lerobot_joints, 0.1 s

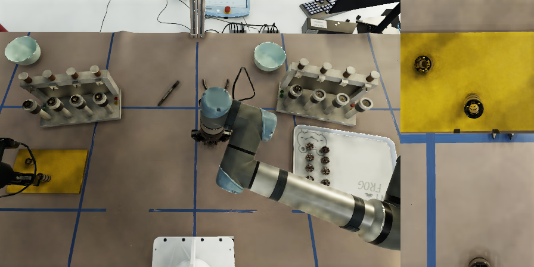R joints 29 -45 79 -84 109 69, 449 -62 23, 0 -1 -100, -2 -100 1, 39. L joints -35 -70 -116 -125 -114 -63, 291 528 84, 0 0 -100, -2 -100 0, 39. Camera 186 -21 802, 35 0 -93, 0 -100 0
{"right_j1.pos": 29.1, "right_j2.pos": -45.0, "right_j3.pos": 79.1, "right_j4.pos": -83.7, "right_j5.pos": 109.5, "right_j6.pos": 69.3, "right_grip.pos": 44, "left_j1.pos": -35.3, "left_j2.pos": -69.9, "left_j3.pos": -115.7, "left_j4.pos": -125.3, "left_j5.pos": -113.6, "left_j6.pos": -63.2, "left_grip.pos": 44}

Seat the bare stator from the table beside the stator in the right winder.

{"right_j1.pos": 29.1, "right_j2.pos": -44.9, "right_j3.pos": 78.7, "right_j4.pos": -83.4, "right_j5.pos": 109.4, "right_j6.pos": 69.3, "right_grip.pos": 0, "left_j1.pos": -35.3, "left_j2.pos": -69.9, "left_j3.pos": -115.7, "left_j4.pos": -125.3, "left_j5.pos": -113.6, "left_j6.pos": -63.2, "left_grip.pos": 45}
